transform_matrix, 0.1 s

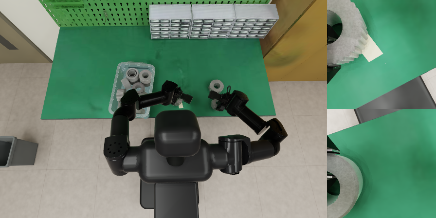R 374 -368 36, 6 15 -99, 92 -38 0, 30. L 431 -46 35, -4 -7 -100, -87 49 0, 34. Camera -34 40 1261, 32 0 -95, -3 -100 -1
right matrix: 0.379 0.923 0.063 0.374 0.911 -0.384 0.148 -0.368 0.161 0.002 -0.987 0.036; gripper: 0.030
left matrix: -0.483 -0.874 -0.040 0.431 -0.872 0.485 -0.067 -0.046 0.078 0.002 -0.997 0.035; gripper: 0.034

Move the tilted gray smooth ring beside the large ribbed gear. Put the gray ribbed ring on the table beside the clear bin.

right matrix: 0.377 0.924 0.066 0.374 0.912 -0.383 0.145 -0.370 0.160 0.005 -0.987 0.033; gripper: 0.016
left matrix: -0.481 -0.876 -0.044 0.430 -0.873 0.483 -0.071 -0.047 0.083 0.004 -0.997 0.031; gripper: 0.016
